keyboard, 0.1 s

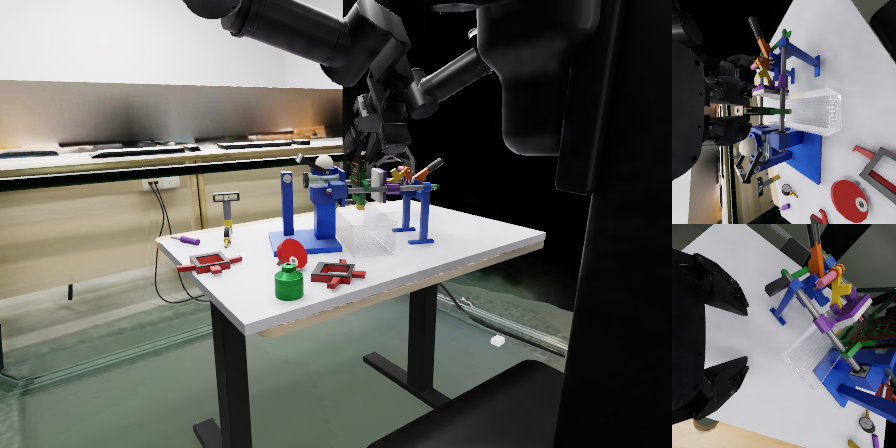R 146 246 1177, -5 90 -44, -89 16 42, 76. L 57 113 972, -17 71 69, -97 0 -24, 18. Camera 313, 0 26 96, 100 0 0

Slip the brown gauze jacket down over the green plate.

L> f2 s1 x18
